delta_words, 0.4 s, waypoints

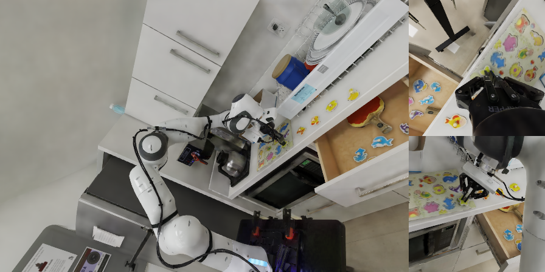R -165 534 934, -29 95 11, -16 -17 97, 11. Camera 567, -32 16 93, 46 89 0

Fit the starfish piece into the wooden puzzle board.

R up 16 tipaway 0 open 14
